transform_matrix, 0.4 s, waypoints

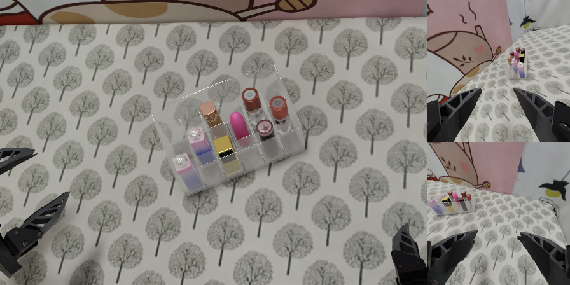R 363 -304 132, 79 20 -58, 27 -96 2, 79. L 389 153 145, 76 -46 -46, -63 -67 -39, 60. Camera 170 -217 713, 42 26 -87, 14 -97 -21
right matrix: 0.557 0.265 0.787 0.363 0.173 -0.964 0.202 -0.304 0.812 0.023 -0.583 0.132; gripper: 0.079
left matrix: 0.127 -0.635 0.762 0.389 -0.584 -0.669 -0.460 0.153 0.802 -0.387 -0.456 0.145; gripper: 0.060

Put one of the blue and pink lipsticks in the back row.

left matrix: -0.045 -0.782 0.622 0.409 -0.779 -0.362 -0.512 0.122 0.625 -0.508 -0.593 0.155; gripper: 0.050
